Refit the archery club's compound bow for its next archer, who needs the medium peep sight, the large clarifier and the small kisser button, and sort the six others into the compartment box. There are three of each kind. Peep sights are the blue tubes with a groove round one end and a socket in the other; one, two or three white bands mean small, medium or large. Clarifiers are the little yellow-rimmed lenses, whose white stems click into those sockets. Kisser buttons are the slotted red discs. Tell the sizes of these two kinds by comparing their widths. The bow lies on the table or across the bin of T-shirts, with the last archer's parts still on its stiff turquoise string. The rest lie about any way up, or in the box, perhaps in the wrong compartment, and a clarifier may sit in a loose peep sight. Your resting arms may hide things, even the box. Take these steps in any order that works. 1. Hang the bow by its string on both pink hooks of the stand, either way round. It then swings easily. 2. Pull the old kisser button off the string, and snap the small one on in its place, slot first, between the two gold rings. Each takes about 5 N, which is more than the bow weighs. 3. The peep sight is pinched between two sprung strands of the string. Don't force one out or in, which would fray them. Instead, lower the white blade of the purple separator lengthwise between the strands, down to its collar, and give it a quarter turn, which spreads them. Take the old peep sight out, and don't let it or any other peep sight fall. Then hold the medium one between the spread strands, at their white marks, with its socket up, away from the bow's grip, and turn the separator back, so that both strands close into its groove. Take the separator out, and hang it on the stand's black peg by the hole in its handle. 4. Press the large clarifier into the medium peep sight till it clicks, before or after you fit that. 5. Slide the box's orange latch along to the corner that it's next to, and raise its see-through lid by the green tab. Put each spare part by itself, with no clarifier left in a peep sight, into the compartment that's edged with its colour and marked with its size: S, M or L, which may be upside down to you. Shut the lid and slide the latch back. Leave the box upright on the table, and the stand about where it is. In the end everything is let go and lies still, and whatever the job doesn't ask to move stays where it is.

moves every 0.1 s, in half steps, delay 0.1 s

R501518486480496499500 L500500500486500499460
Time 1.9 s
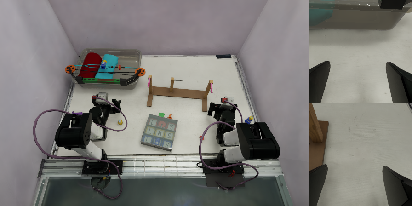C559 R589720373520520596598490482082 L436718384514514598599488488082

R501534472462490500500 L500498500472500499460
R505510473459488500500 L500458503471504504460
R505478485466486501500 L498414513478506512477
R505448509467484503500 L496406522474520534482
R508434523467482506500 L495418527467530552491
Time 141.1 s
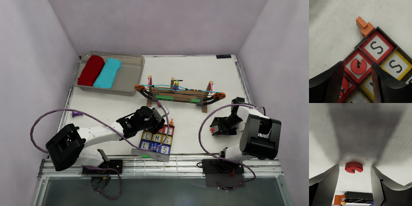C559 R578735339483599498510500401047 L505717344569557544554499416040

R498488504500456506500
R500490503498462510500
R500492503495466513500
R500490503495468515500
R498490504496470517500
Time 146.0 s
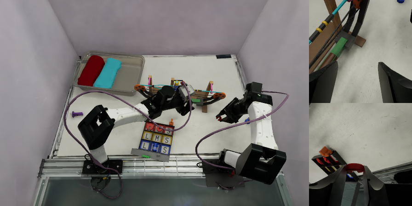C559 R578698344480591537565540435025 L544693361589529536539498408059

R474400507563442483490 L513472502505504493500
R470396511563430480490 L511472503505504493500
R468406521559418478490 L510476505506502495500
R465414530555410477490 L507482502504502496500
R463426539550404478490 L504492502
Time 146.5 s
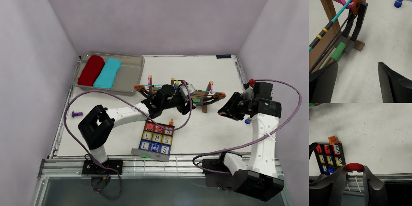C559 R574680344473577557586547478025 L545690361590525536537498407059

R461436549548402478490
R462442556549402479490
R461444561552404482490
R460440563559406484490
R458440566561406487490
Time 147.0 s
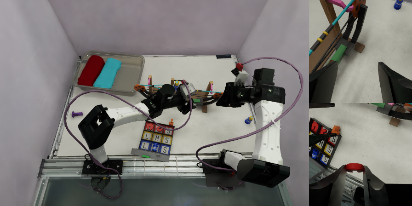C559 R569670352451569553587535535025 L546690361590525535537499407059

R455440569566408489490
R452442572567408490490
R449450574567412496490
R444458575564414499490
R444480575555422504490
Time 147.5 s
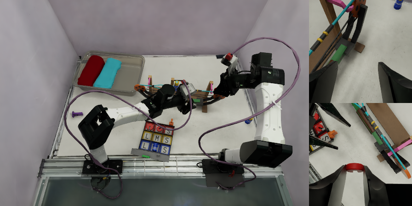C559 R563662365431558543559511580025 L546690361590525535537499407059

R444496573548428508490
R449522566533440513490
R452538560523450517490
R455556552512460519490
R457564545505466520490
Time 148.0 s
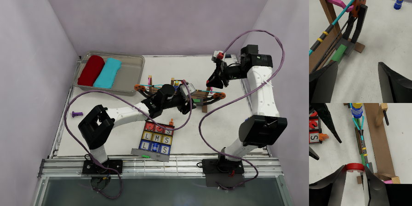C559 R557669376418551525530501595025 L546690361590525535537499407059

R460564537499472520490
R460564531496476520490
R464554522496480520490
R468544516496484517490
R470532509496488517490
